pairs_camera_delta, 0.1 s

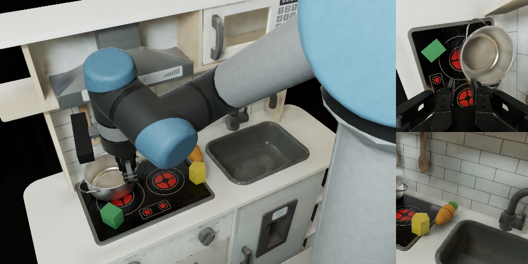R -146 80 755, -6 60 80, -32 -77 55, 26. Camera 641, 0 -78 -63

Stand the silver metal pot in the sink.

position x=-26 y=+21 z=+13 rotation rx=-1.2 ry=-3.9 rz=-9.1 grip=+1
